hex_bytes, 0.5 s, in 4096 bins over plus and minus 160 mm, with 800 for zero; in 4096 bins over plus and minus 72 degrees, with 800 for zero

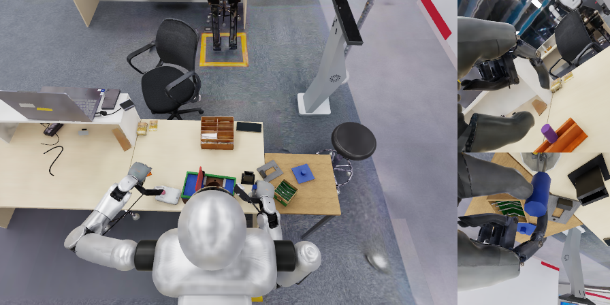R 135 1227 476, -17 96 22, 27 -17 95, 23, tips 44 128 100, 41 157 116, 15 109 55, -1 115 59, -24 114 57. L -419 1236 550, -26 90 36, -47 21 -86, 37, tips 42 -118 95, 44 -152 129, 17 -105 64, 1 -110 63, -23 -110 63. Camera 1402, 0 88 48, 100 0 0

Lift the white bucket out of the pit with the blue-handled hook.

7FD8047FD800800800FFF800800800800800800800800800800800800800800800800800800800800800905800800800800800800800800800800800800800800800
